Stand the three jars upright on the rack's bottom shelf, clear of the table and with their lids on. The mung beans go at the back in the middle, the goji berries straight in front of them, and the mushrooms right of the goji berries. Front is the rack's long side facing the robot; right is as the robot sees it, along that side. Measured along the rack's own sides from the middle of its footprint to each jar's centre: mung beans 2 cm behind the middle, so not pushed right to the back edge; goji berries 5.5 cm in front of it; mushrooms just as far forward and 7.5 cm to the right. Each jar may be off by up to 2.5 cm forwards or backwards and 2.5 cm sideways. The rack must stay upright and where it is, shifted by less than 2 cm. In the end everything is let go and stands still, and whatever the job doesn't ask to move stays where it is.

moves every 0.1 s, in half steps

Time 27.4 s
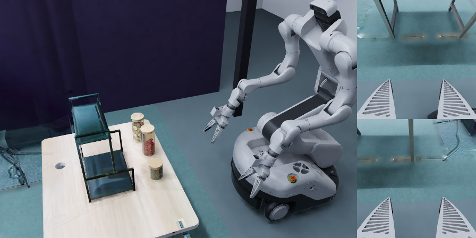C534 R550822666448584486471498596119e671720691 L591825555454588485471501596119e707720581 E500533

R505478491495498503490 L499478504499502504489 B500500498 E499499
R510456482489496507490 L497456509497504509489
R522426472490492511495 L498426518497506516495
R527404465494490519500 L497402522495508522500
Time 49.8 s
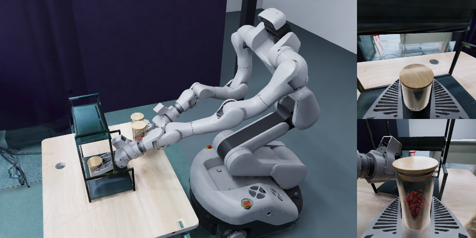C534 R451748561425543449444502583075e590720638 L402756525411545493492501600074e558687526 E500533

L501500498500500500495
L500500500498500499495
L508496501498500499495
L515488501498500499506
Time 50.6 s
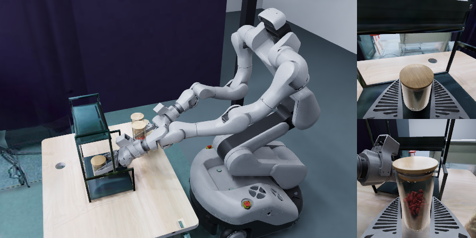C534 R451748561425543449444502583075e590720638 L406756526411545493492500600074e565695526 E500533

L503510497
L501504496
L503504497
L503504497
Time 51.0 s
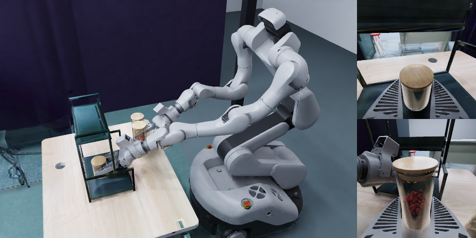C534 R451748561425543449444502583075e590720638 L406756526411545493492500600074e565695526 E500533

L503504497
L501504496
L501504496
L501504496
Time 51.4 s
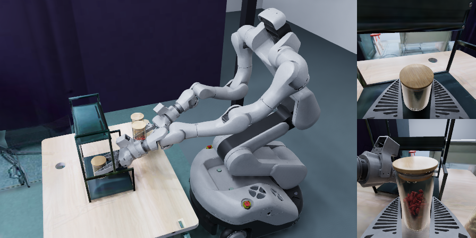C534 R451748561425543449444502583075e590720638 L406756526411545493492501600074e565695526 E500533

L503504499500500500525
L503504499500500500525
L501502498500500500515
hold
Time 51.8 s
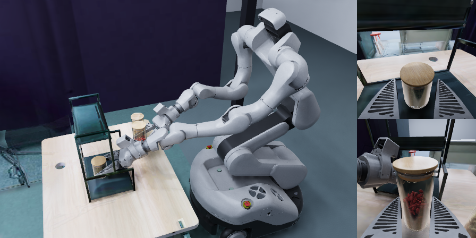C534 R451748561425543449444502583075e590720638 L407758526411546492492501600097e565696526 E500533

hold
L497494501
L497496501
L518486502
L539478504
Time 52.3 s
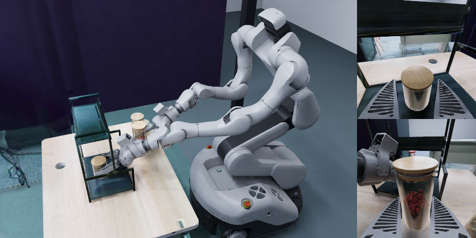C534 R451748561425543449444502583075e590720638 L408754526411544492492501600098e569699526 E500533

L576480506
L599476507
L614480504
L620486502
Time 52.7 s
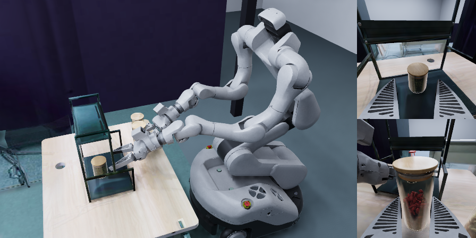C534 R451748561425543449444502583075e590720638 L426746526411544492492501600097e587711527 E500533

L623494497501502496500
L623498490
R484500478 L621500483501504496500
R468500456 L618500480501506496500
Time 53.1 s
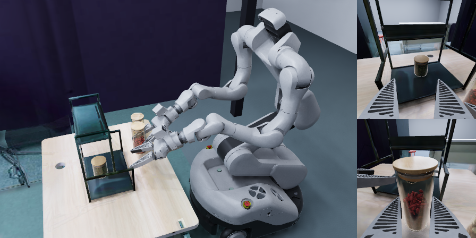C534 R449749558426544449444502583075e587719635 L449742523411544493493502600098e607718525 E500533

R447496430499504502500 L608498460501508498500
R433492417499506502500 L600496447503508499500
R430490407499504502500 L582496443501508498500
R426486406499504502500 L567498451501508496500
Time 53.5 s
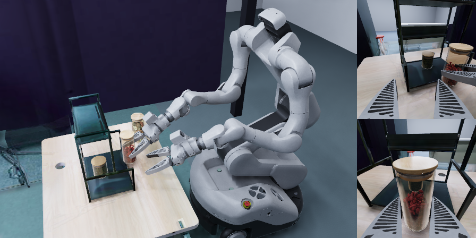C534 R437750543424544452447502585075e576715623 L467739510410544498498502600098e624717518 E500533

R432490412499504502500 L548500463501506496500
R440492419499504502500e428460455 L535502476
R459506446e446474480 L521504494
R471514473 L509504505
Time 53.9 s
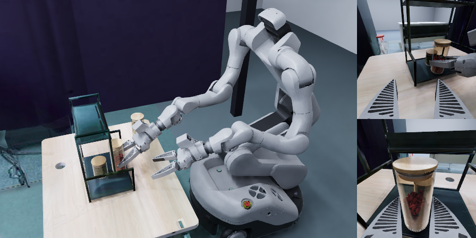C534 R427751529423544454449502586075e564708615 L473739505411545498499502600098e630715515 E500533

R486520491 L504504508
R496518494 L502504507
R499508496 L502504507
R501504498e494504511 L502502507
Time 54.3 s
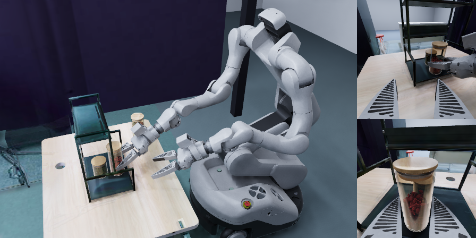C534 R426754528423543454449502586075e562707614 L473739505411545499500502600098e630715515 E500533

R503504499e494504511 L503502505
R499504504
hold
hold
hold
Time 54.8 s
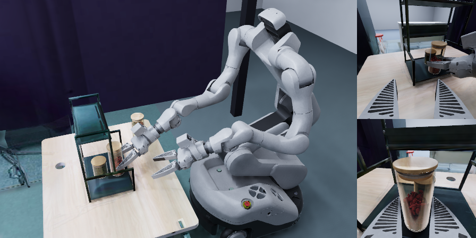C534 R426754528423543454449502586075e562708615 L473739506411546499500501600098e630715515 E500533

R500502500500500500535
R500502500500500500535
R500500500500500500520
hold
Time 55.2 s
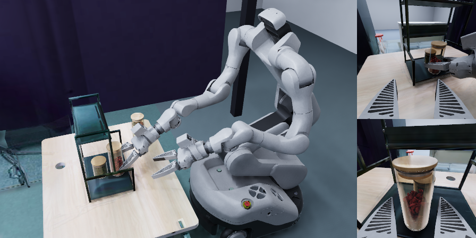C534 R426754529423544454449501586107e562708616 L473739506411546500500501600098e630715515 E500533

hold
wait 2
R519486506
R537474515499498502500
R567476539
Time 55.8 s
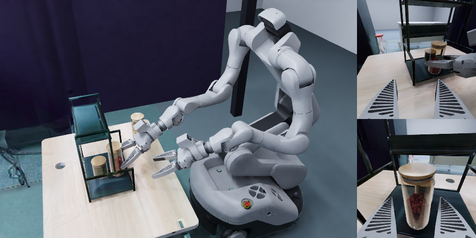C534 R430749530422542453449502586108e567711618 L473739506411546500500501600098e630715515 E500533

R585476560503502499500
R590488578503506497500
R587500588501508498500e584534564
R582512597501510498500e587528567
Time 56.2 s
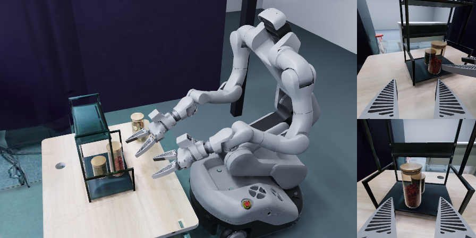C534 R446744545420541456452502588108e583717629 L473739506411546500500501600098e630715515 E500533

R578518600503512497500
R577520604503512497500
R577518604501512498500
R571518610501512498500
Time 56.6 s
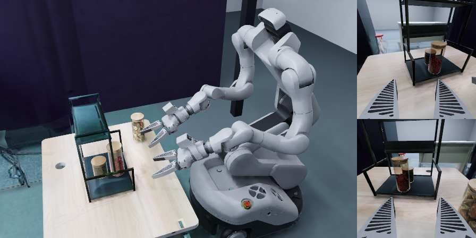C534 R461745564417542462459502591108e600719641 L473739506411546500500501600098e630715515 E500533

R564516612503512499500
R541512617503510499500
R521510621503508499500
R505506605
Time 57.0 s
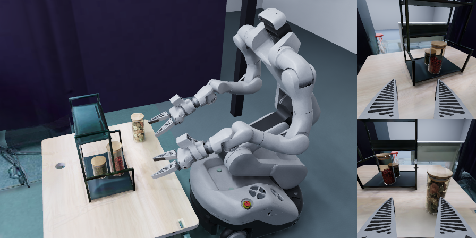C534 R466746587415542468466501594108e612717652 L473739506411546500500501600098e630715515 E500533

R496506589501502498500
R493502565
R497502547
R500502525
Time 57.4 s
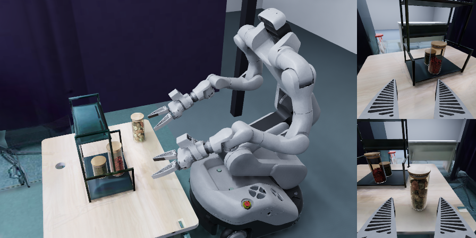C534 R465746600415543469466501594108e614717657 L473739506411546500500501600098e630715515 E500533

R501502509
hold
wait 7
R476512490
R451526482
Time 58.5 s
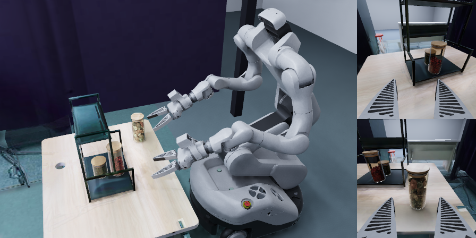C534 R462749600415544469466501594108e612717657 L473739506411546500500501600098e630715515 E500533

R429532474
R418534468
R429526472
R449516477
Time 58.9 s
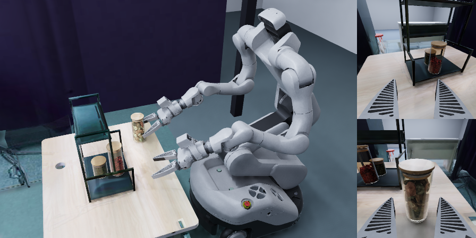C534 R449756596415544470467501594108e600720652 L473739506411546500500501600098e630715515 E500533

R466508480
R475506485
R487502489
R496500492
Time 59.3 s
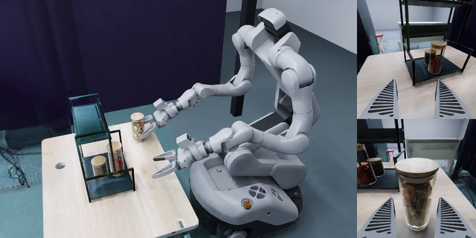C534 R445757594415543469467501594108e596721650 L473739506411546500500501600098e630715515 E500533

R498498493
R500498494
R500500494
R500500494
R499500496
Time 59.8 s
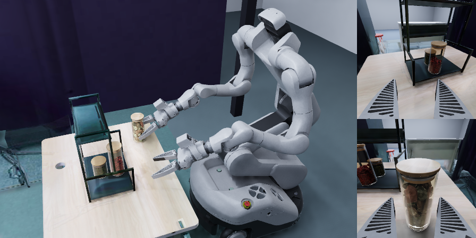C534 R445757593415543469466501594108e596721650 L473739506411546500500501600098e630715515 E500533

hold
hold
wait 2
R499500502500502500495
R499498502500502500495
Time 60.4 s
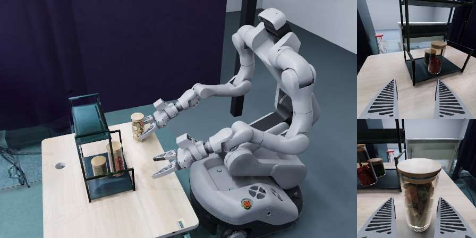C534 R445757593415543469467501594105e596721649 L473739506411546500500501600098e630715515 E500533

R499500502500500500491
R499500502500500500491
R499500502500500500491
R499500502500500500491
